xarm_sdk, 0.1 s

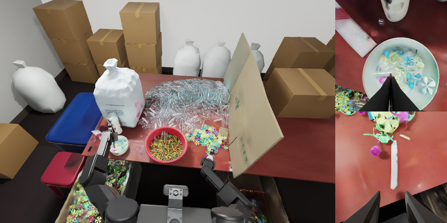R 452 -253 51, 43 -19 -88, -39 -92 1, 36. L 576 493 125, 37 9 -92, 22 -97 0, 2. Camera -87 17 1206, 67 4 -74, 6 -100 0
right.set_servo_cartesian([451.9, -252.7, 50.8, 179.6, -28.0, -23.0])
right.set_gripper_position(303)
left.set_servo_cartesian([575.7, 492.9, 125.1, -179.9, -22.4, 12.9])
left.set_gripper_position(21)

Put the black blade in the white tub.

right.set_servo_cartesian([454.7, -255.8, 36.1, 179.4, -27.7, -23.2])
right.set_gripper_position(295)
left.set_servo_cartesian([576.6, 492.1, 105.6, -179.8, -22.0, 12.9])
left.set_gripper_position(0)
